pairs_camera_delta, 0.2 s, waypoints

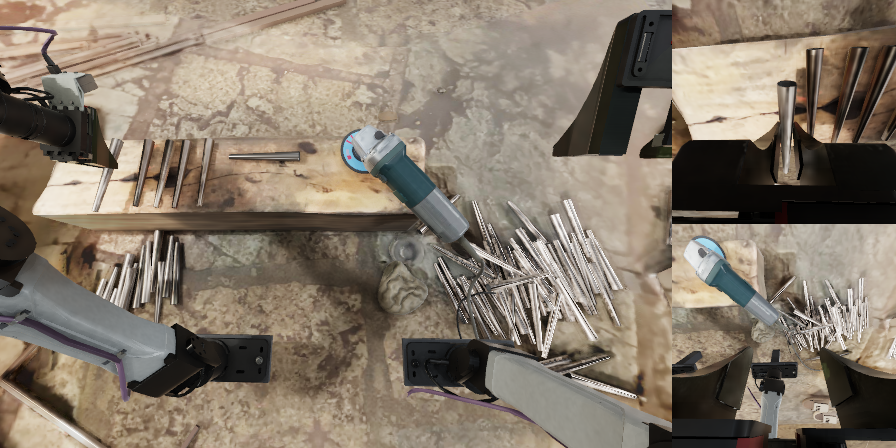R 286 -83 278, 3 -22 98, 100 3 -2, 87. L -467 -127 546, 6 -3 100, 100 6 -5, 16. Camera 703, 0 -27 -96

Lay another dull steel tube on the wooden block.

R: position x=+0 y=+0 z=+0 | L: position x=-2 y=-14 z=+38 rotation rx=+0.9 ry=-2.3 rz=-2.9 grip=-16
